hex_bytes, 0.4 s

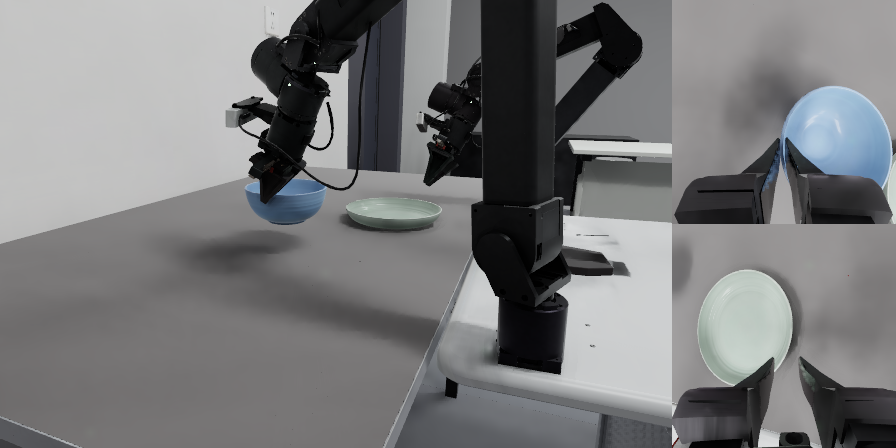R 208 174 1027, -49 86 -15, 37 35 86, 27. L -105 143 700, -38 86 34, 35 -20 91, 4. Camera 247, 0 26 97, 100 0 0

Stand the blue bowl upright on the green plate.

800800800800800800B036FA9FD7D58088057F6FFF
